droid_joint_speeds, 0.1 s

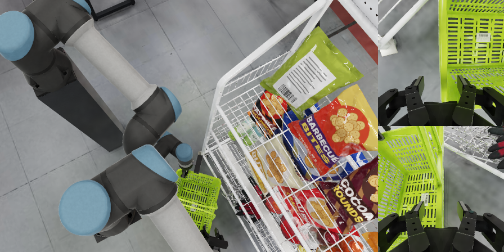R joints -264 30 66 -149 -68 -134, 252 -494 189, 31 59 -74, 72 -66 -22, 53. L joints -248 32 57 -186 -95 -26, 291 -166 189, -3 -14 -99, -67 -73 12, 53. Camera 197 -365 1726, 14 26 -96, 88 -47 0

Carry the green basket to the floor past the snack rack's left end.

[0.00, 0.02, -0.03, 0.01, 0.00, 0.00, 0.38, 0.00, 0.02, -0.04, 0.01, 0.00, 0.00, 0.38]
